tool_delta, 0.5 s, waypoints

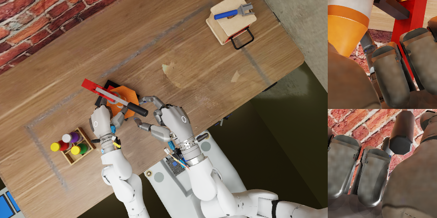R -65 652 41, -87 46 21, -26 -6 -96, 41, tips -69 -136 233, -65 -187 234, -33 -144 134, -12 -146 130, 7 -153 122. L -167 850 94, 34 76 55, -85 0 53, 40, tips -58 139 219, -58 191 221, -24 149 122, -4 151 119, 16 156 110. Camera 979, 1 100 7, 100 -1 0

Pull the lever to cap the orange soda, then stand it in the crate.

R500500500500500500502t500499500i500500500 L503508502500500500489t500500500i500500500
